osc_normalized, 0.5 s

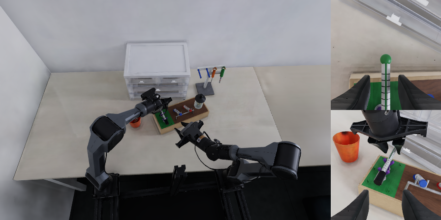R 218 -67 161, 71 55 -43, 65 -76 10, 37. L 371 32 101, 45 -9 -89, 34 -90 26, 31. Camera -159 30 990, 50 -3 -87, -5 -100 1

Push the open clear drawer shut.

[0.000, 0.000, 0.000, 0.000, 0.000, 0.000, 0.25, -0.262, 0.027, 0.338, -0.011, 0.000, 0.017, 0.08]
